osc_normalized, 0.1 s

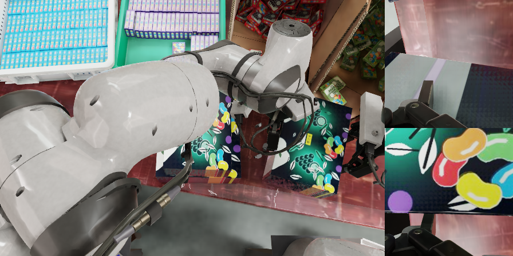R 278 -361 165, -8 42 -91, 93 -30 -23, 89. L 329 -193 171, -29 -12 -95, 93 -28 -24, 89. Camera 71 25 948, 34 0 -94, 1 -100 0

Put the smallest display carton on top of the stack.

[0.020, 0.052, 0.061, -0.001, 0.000, 0.020, -1.00, 0.012, 0.054, 0.062, 0.000, -0.004, 0.015, -1.00]
